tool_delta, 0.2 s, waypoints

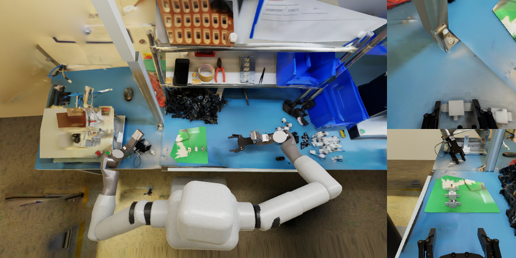R 207 1104 276, -94 35 -5, -6 0 100, 69. L -299 1186 301, 42 77 48, 75 1 -66, 51. Camera 1203, -1 95 32, 100 1 0

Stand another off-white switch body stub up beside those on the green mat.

R499501500501499500501 L509500489500500500459
